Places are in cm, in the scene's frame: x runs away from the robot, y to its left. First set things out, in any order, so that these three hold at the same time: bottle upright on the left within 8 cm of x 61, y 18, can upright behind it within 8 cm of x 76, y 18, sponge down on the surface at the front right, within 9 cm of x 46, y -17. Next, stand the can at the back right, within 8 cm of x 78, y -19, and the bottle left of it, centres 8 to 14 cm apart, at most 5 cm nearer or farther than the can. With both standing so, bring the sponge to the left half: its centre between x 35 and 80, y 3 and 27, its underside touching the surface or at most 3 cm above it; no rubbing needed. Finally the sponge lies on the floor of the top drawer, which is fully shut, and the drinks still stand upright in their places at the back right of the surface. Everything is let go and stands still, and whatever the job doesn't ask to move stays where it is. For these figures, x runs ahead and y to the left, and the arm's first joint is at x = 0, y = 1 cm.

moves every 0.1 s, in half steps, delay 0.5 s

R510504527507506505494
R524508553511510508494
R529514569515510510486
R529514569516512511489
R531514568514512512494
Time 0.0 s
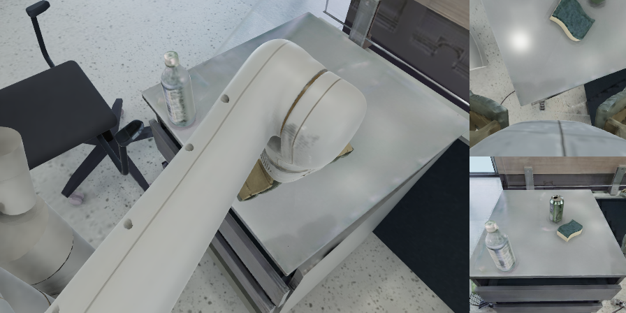C555 R523623331515594530409526467170e436583263

R521512547509508509500
R520512548510508507489
R526508557513512509490
R529514569514512512494
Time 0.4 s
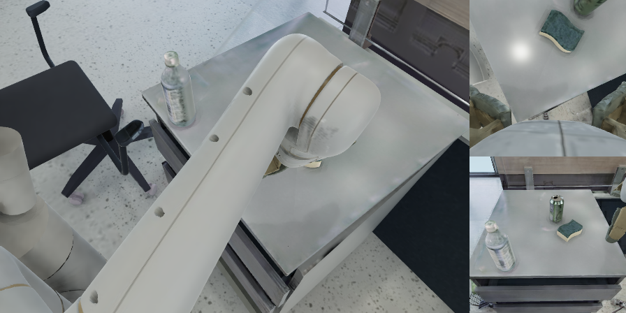C555 R527624341513592537406523476157e442584266

R520512548510506507500
R520512548510506507489
R526510560513512509490
R531516571514512512494
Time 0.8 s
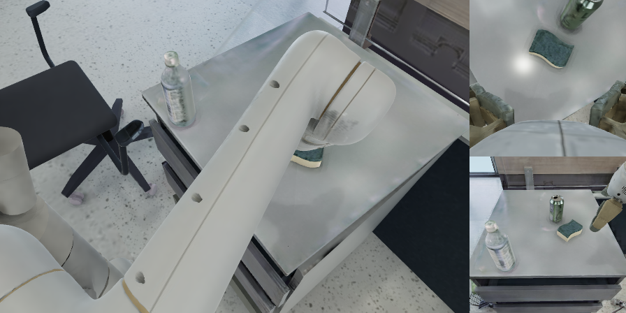C555 R531626352511589544403519485147e449586270

R519512545509508509500
R519510543510506507490
R520506548511508508491
R520512548510508507495
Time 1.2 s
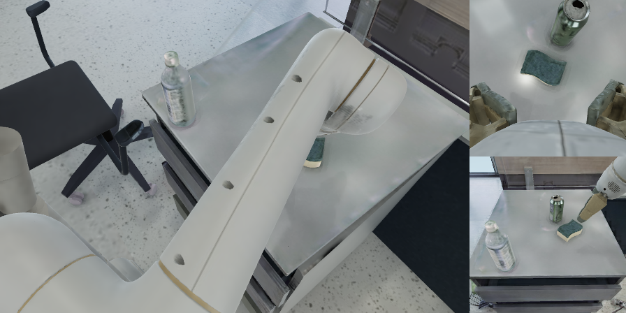C555 R536627363509586551401514494137e456587274

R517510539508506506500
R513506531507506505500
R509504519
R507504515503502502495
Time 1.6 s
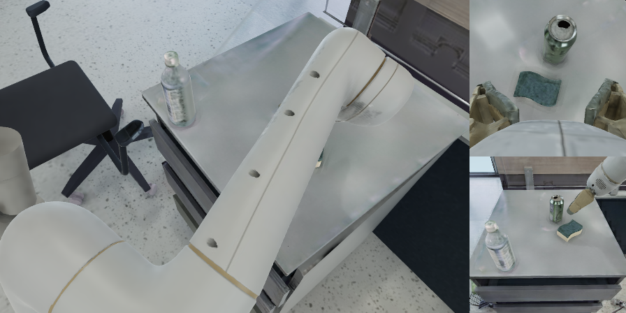C555 R541629373507582557400508502127e462590278

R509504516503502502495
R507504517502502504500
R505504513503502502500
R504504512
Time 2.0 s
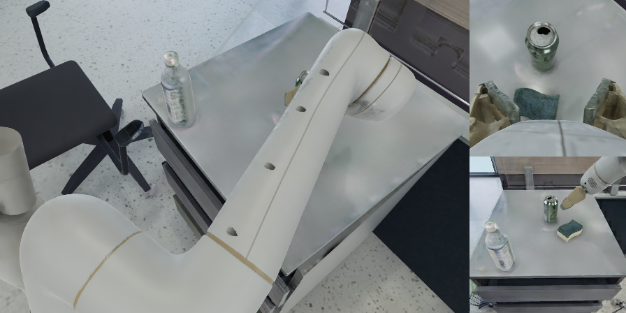C555 R543630380507579561400504507125e466591281

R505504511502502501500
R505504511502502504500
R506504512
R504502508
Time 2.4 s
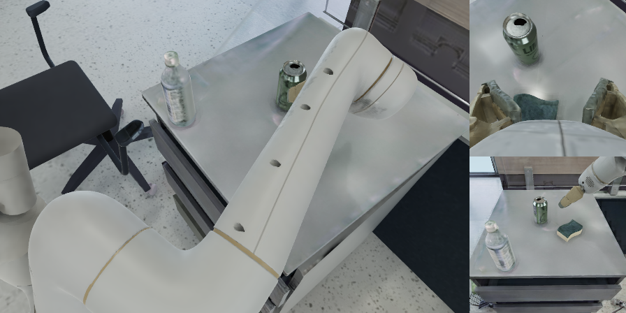C555 R545630383507578563400502508120e468592282

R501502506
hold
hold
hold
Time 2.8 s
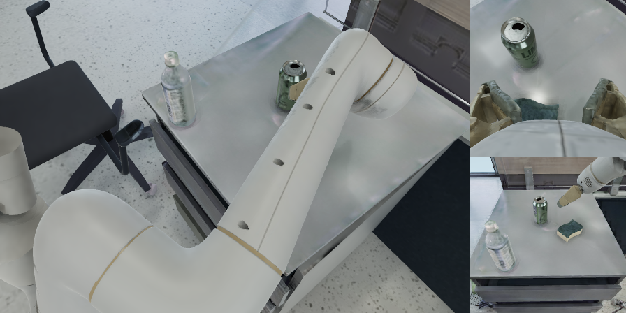C555 R546631385507577564400501509120e469592283

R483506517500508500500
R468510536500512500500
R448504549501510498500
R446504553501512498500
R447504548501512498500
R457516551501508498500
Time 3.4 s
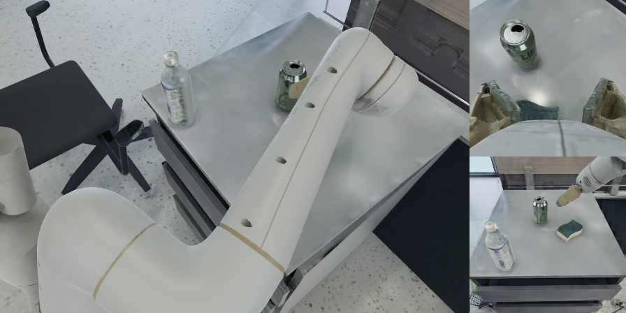C555 R546632386507577564401500511120e469592284

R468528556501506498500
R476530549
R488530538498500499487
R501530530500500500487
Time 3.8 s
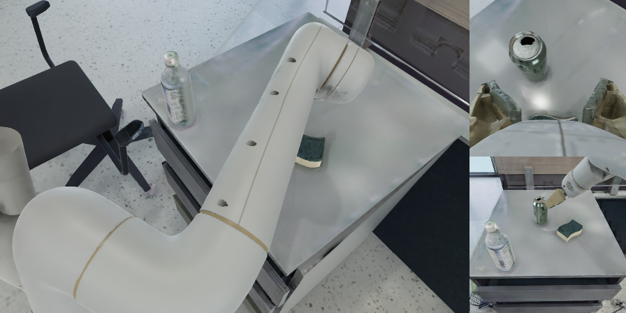C555 R538634395514577563402500522120e465589284

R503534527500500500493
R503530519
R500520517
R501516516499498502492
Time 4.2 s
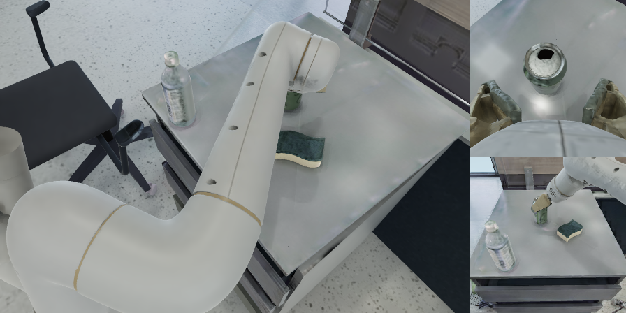C555 R533639405517576562403500526118e464588287

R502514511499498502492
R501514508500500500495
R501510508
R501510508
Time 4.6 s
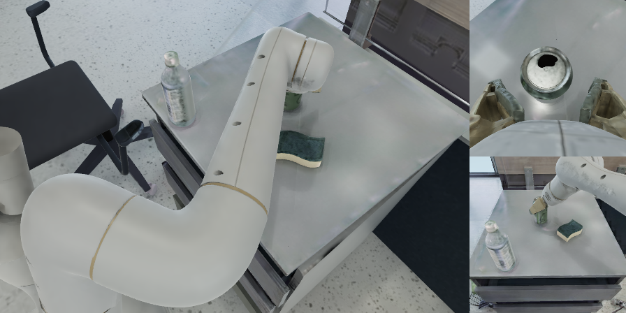C555 R533645409518576562404501526108e467589290

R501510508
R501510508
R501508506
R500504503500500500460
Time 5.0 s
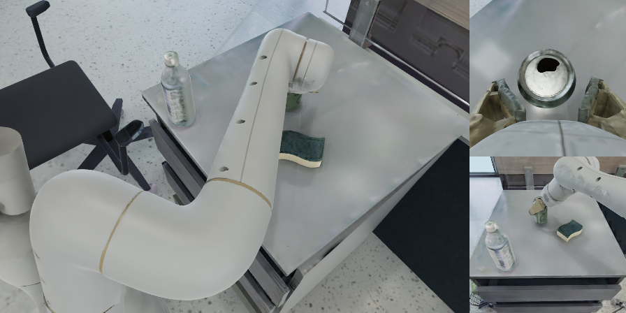C555 R534647411517576562403501526100e468590291

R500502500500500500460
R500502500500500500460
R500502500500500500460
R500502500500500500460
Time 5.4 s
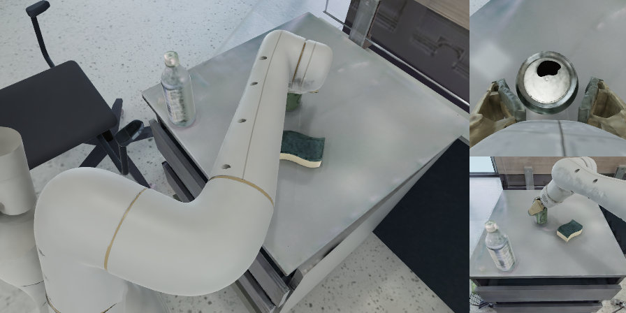C555 R534649413517576562403501526100e469590292

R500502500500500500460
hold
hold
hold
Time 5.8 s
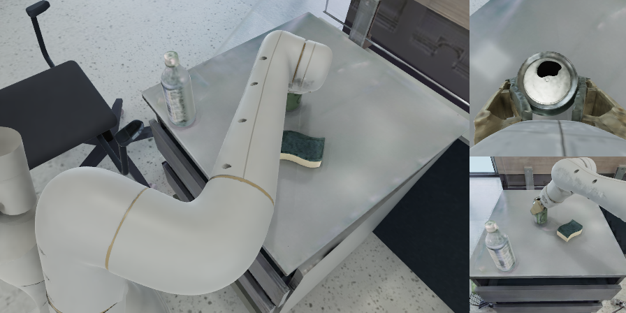C555 R534649413517576562403501526071e469590293

hold
R499478504
R501454508
R502450538502506501490
R504462564503514500490
R500476566501512498490
R500488566500514500490
R504492571500518500490
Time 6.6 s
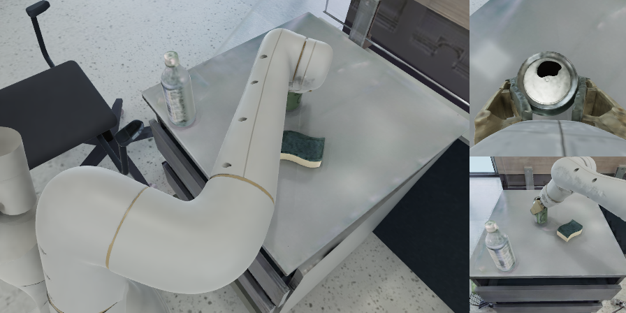C555 R534647413517577561403501526070e470590294

R499496575500514500490
R499496575501514498490
R502496574501516498490
R498496572500514500490
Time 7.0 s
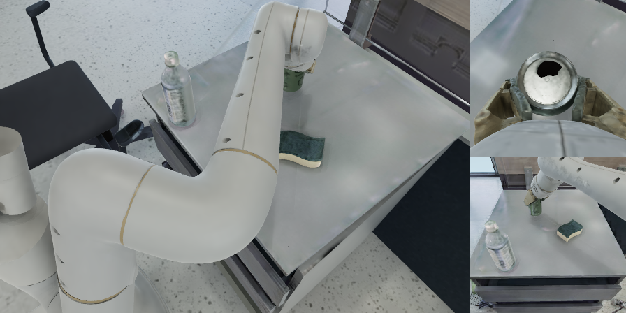C555 R536641423523577560406500535070e471591301

R498498545502508501490
R499510533502506501490
R505514528501506498490
R500518532500504500490
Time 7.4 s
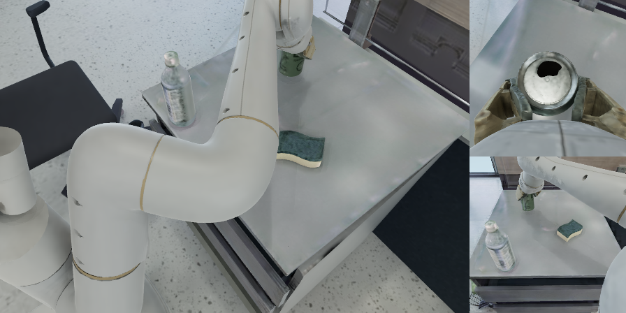C555 R538641437531577556412501547070e474592313

R499512526
R502506518500504500490
R500506510
R499508504
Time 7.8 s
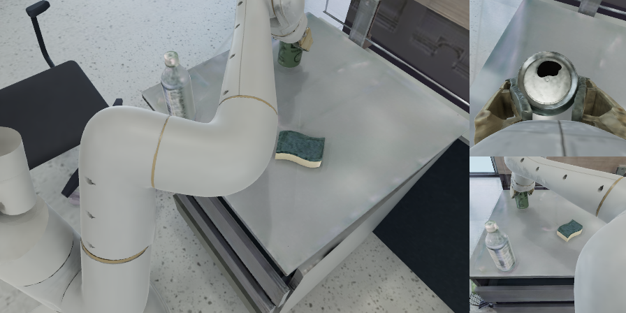C555 R538643445535577554416500554070e475593322

R500508503
R500508503
R500508503
R499506502
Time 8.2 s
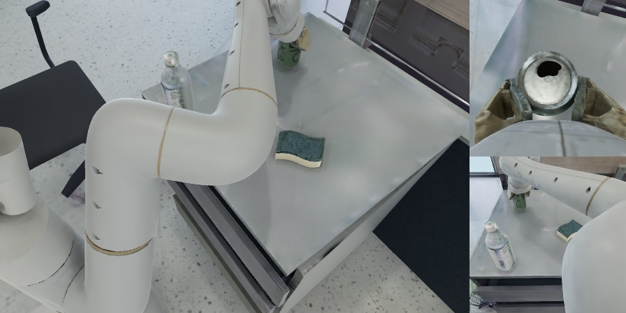C555 R538646449536577553417501556070e476594326

R500506500
hold
R500504500500500500531
R500504500500500500531
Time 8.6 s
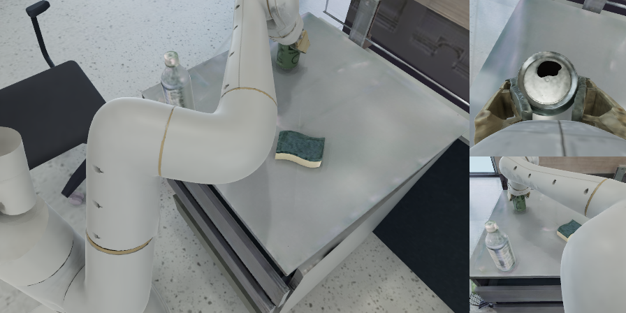C555 R538648450536577552417501556070e476595326

R500502500500500500525
R500494500502500501506
R500494500
R500496500
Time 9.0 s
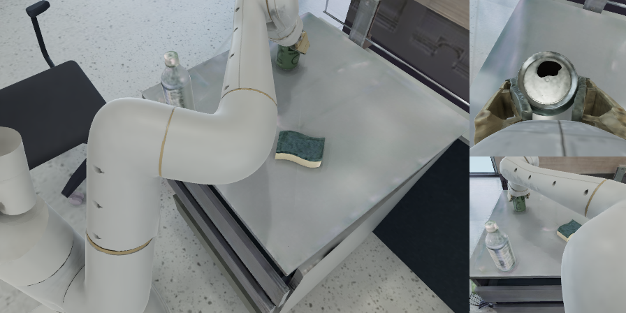C555 R538649450536577553417501556072e476595326

hold
hold
hold
hold
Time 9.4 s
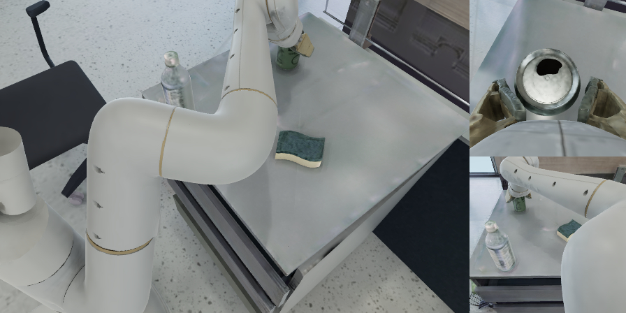C555 R538650450536577553417501556099e476595326

hold
R490476486
R480456469
R475438446500498497500
R473436430500494497500
R484452435493482495500
R495474445485472494500
R499494453485470494500
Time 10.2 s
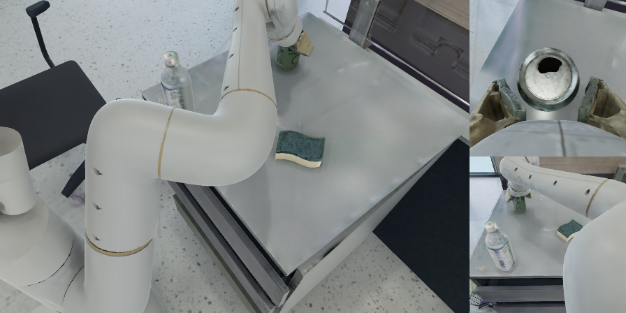C555 R537647449536577553417500556099e475594324

R503500453485470494500
R506504450483470493505
R505506455485468494505
R505508455483468496500
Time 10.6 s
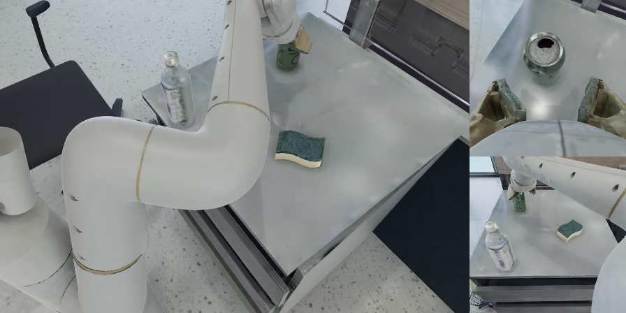C555 R532638437532578553412505547099e472590314

R506508453483470496500
R505510455485470494500
R506510453483470493500
R505508455482468495500
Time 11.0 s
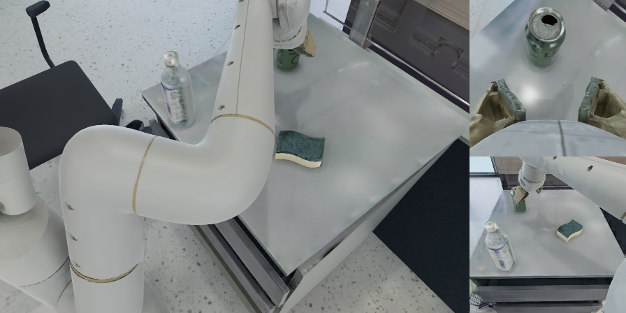C555 R532638427524583550404514523103e472590310

R505508455483468496500
R508510454485470494506
R506508453483470493506
R503508453482470495505
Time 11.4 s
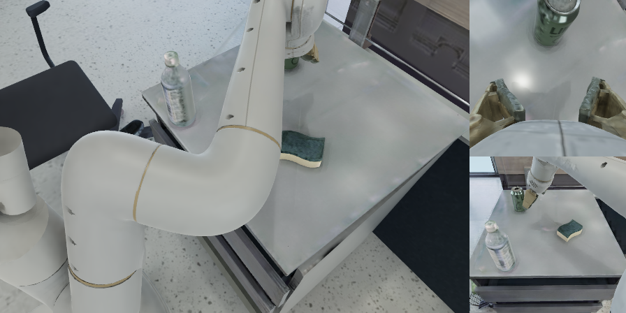C555 R532639418516588545402520497104e473591308

R505508455483470496500
R506508453485468494500
R506508453483468493500
R506508453483470493500
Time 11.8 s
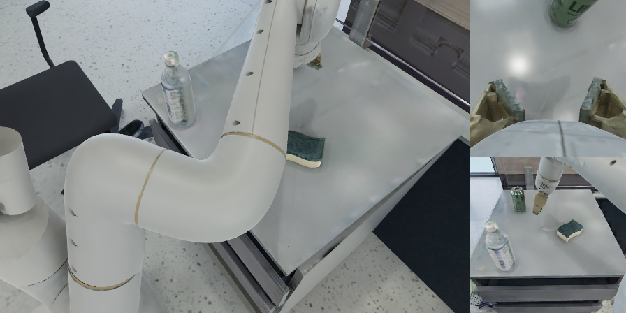C555 R532641408511592537407522471108e474592306

R506508453483470493500
R506506450482468495500
R504506452482468495500e487488498
R506504453483470493506e483484496
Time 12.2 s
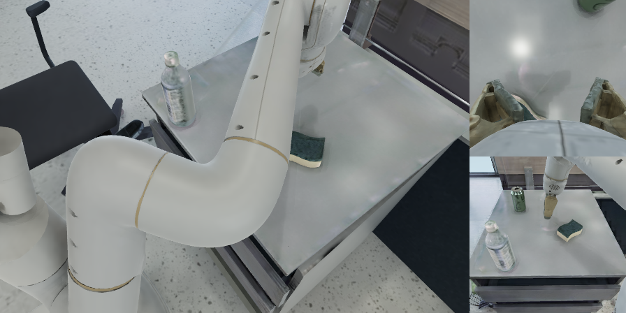C555 R532642399507596528418521447111e474592306

R501502457484468491506
R501502457485468494500
R500502458486472495500
R502502470491482496500
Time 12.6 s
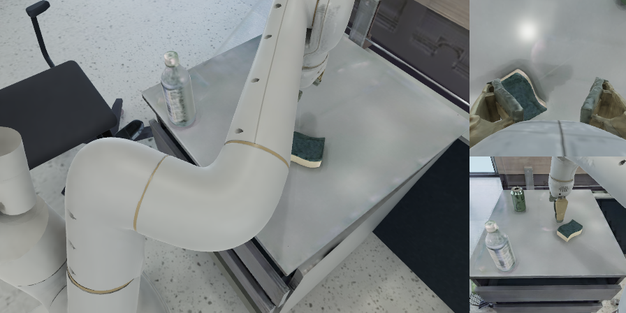C555 R533644389506598517435516426111e474592305

R500502476491486496500
R500502476491486496500e484486499
R499500480492486497500e481486499
R499496487495488497500
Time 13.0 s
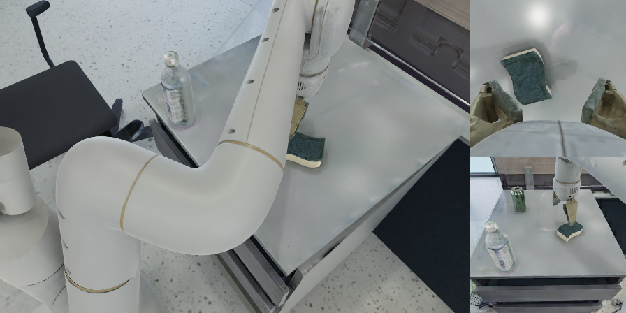C555 R534645380508599507454510412116e471590303

R499498492497492498500
R501500488497494498500
R501500488496492499500
R499500487496492499500
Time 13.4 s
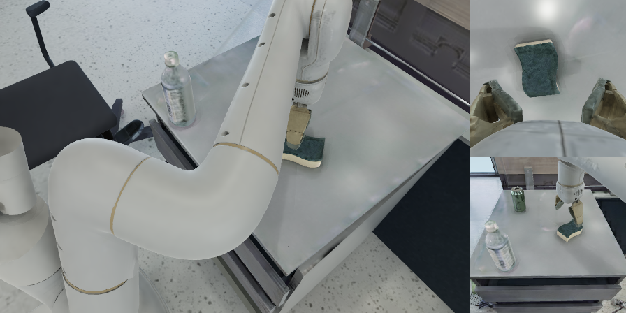C555 R535646375510600502465505406116e470589302

R501500488497494498500
R501500491e487492501
R501498496e490492503
R497496500
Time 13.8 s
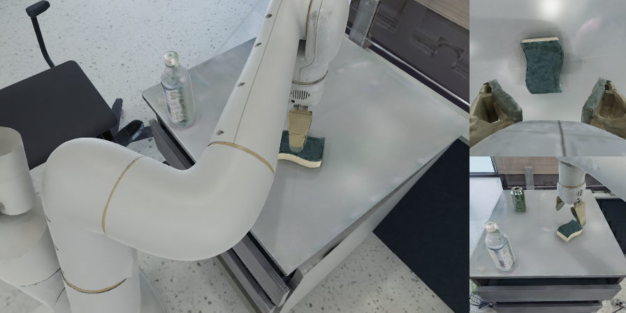C555 R534646373511599500471503404116e468588301

hold
hold
hold
R502524501
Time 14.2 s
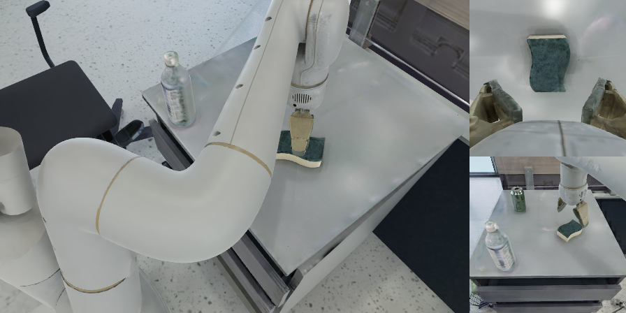C555 R535646371512599498474501403116e467587301

R504548501
R508556496497500500490
R508550496497500500490
R507542497499500502494
R505534496
R502526497
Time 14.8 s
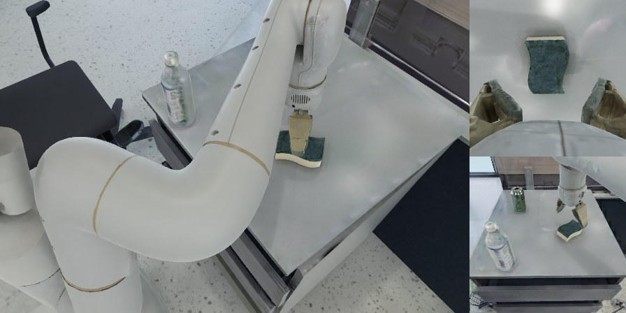C555 R535649371512599499475502403116e467587301

R502520497498500499491
R504518498498500499491
R504516498500500500495
R502514497e494496508
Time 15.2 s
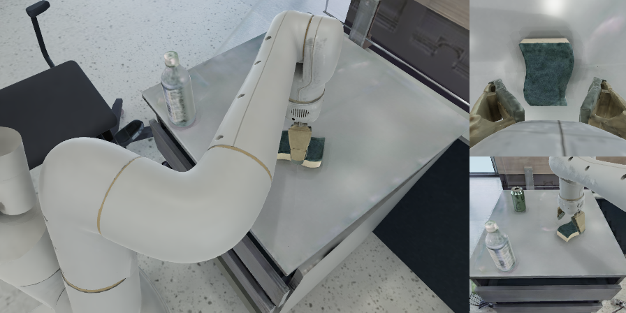C555 R536658371512599498475501403107e468587301

R502514497e494496508
R502508501
R500510500
R501508498
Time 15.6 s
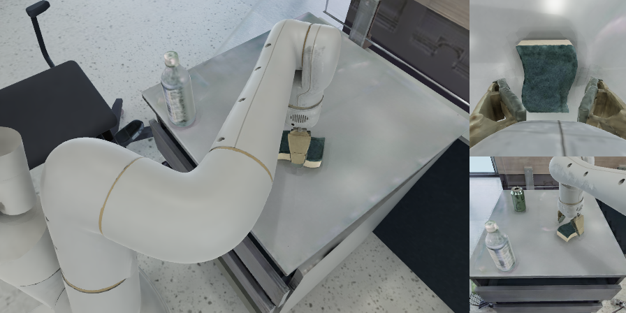C555 R536661371512599498476501403099e468587301

R501504498500502500460
R501502498500502500460
R501502498499500502460
R501502498499500502460
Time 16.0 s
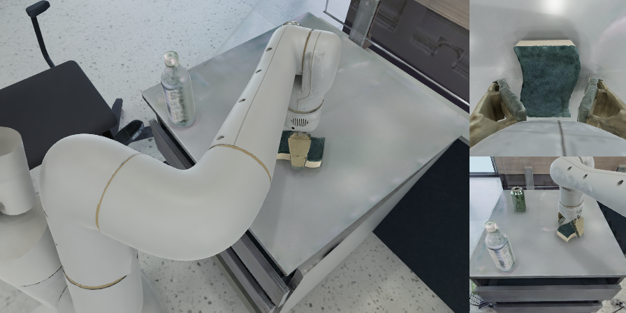C555 R537664371512599498476501403098e467587302

R502502497500500500460
R502502497500500500460
R501500498500500500460
hold
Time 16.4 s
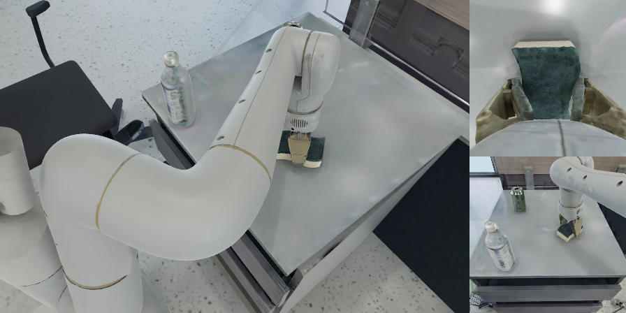C555 R536664371512599498475501403063e467587302

hold
hold
hold
R497474493
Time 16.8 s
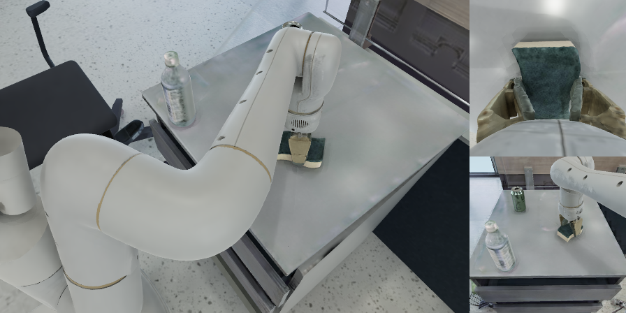C555 R537664371512599498476501403060e467587302

R494450488
R492454487501486498490
R489472485501470498490
R488486479500466500490
R488490475502466501490
R487494476502464501490
R488494475501464498490
R487496476501464498490
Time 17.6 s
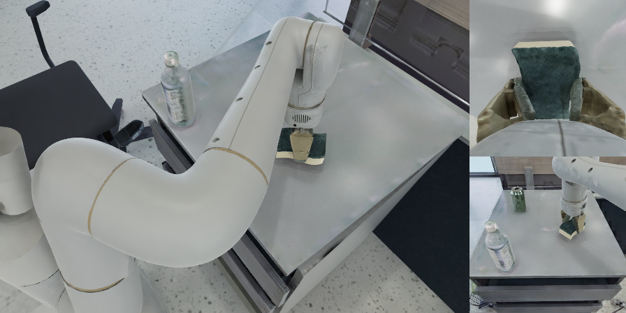C555 R536658368512599498483500401060e466586299

R486498475503466500490
R486498475502466501490
R487498474500464500490
R487502476501464498490
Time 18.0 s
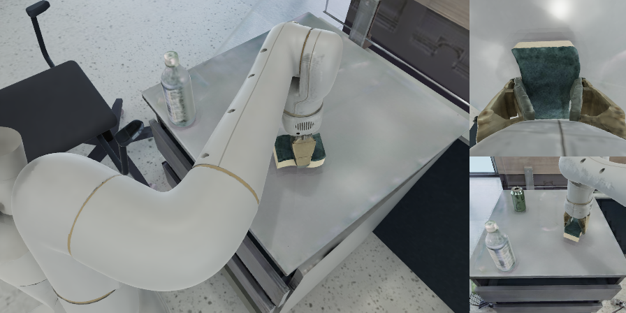C555 R533656363511599501510500401059e462585293

R487504476501466498490
R489512478500472500490
R489518480502482501490
R491516484502488501490
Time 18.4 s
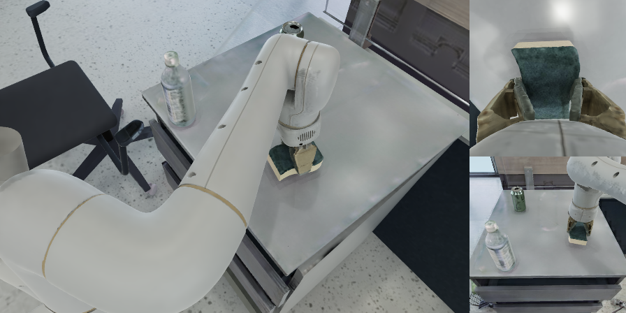C555 R531656358510599505536500407059e459584287

R496514492
R497514498
R497514500
R498512499
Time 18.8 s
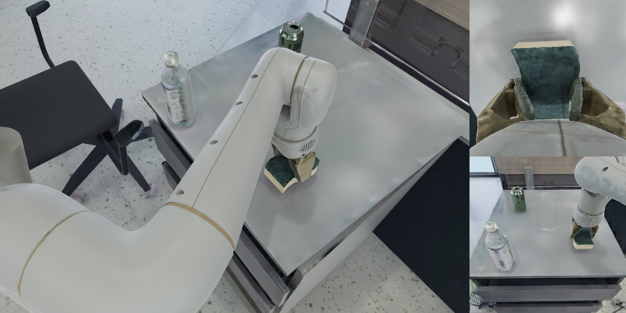C555 R529658353509599507557500418059e456584282

R498512499
R498512499
R499512502
R499512502
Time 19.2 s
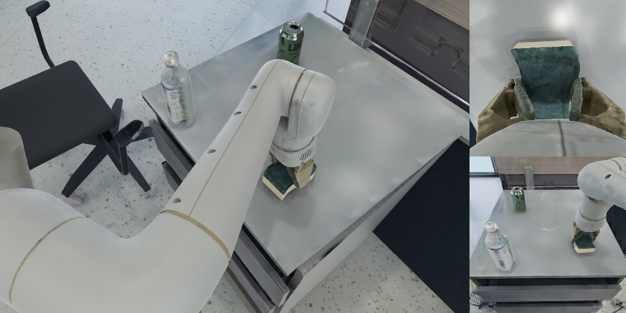C555 R528661352509599508560501420059e455584281

R499508502500500500535
R500504500500500500535
R500502500500500500528
R499502502500500500509
